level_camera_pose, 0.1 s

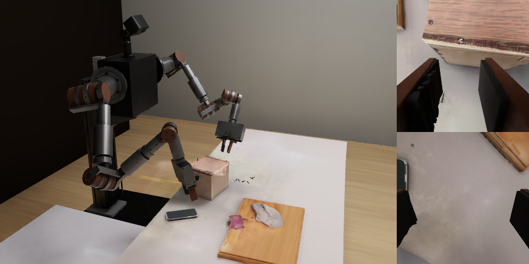R -31 753 1330, 27 96 -7, 33 -16 -93, 72. L 142 749 1782, -25 84 -49, -89 0 46, 26. Camera 936, 0 34 94, 100 0 0
R492688583527596493533484407072 L535687696475584451411500546026

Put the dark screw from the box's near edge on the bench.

L522681691477589461414501551026
